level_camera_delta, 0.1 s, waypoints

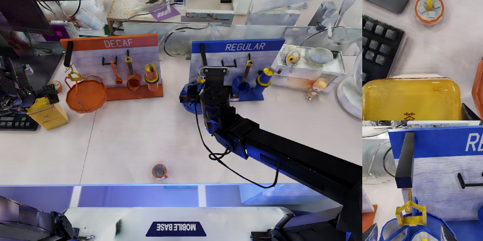R 85 510 412, -7 29 96, 100 4 6, 54. L -451 588 385, -20 87 45, 92 2 38, 86. Camera 716, 2 88 48, 100 -2 0

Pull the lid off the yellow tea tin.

R500500500499500500501 L502501501501501499482
